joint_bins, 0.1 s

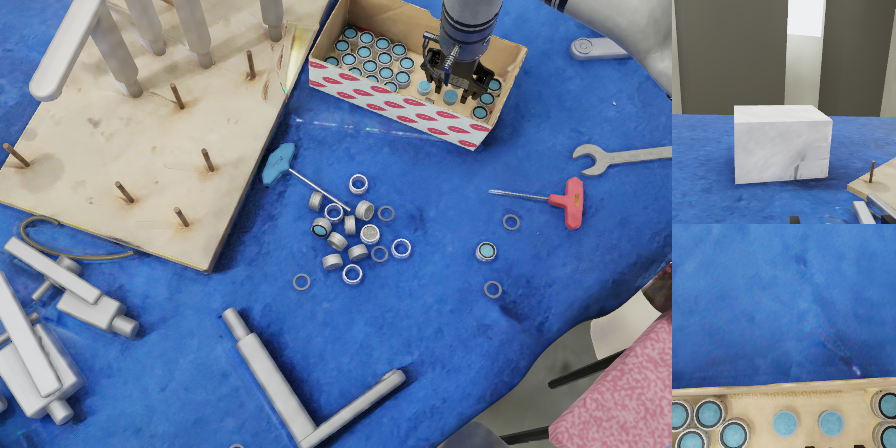R joints 62 69 -126 -41 -106 -87 259, 437 -413 27, 6 -19 -98, -95 -32 1, 29. L joints -2 -111 39 120 109 78 -150, 425 333 203, 93 -25 -27, -25 -97 4, 63. Camera 216 35 742, 26 -26 -93, -71 -70 0

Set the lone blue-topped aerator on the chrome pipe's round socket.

128 127 129 128 128 127 128 150 128 128 128 128 128 128 128 255
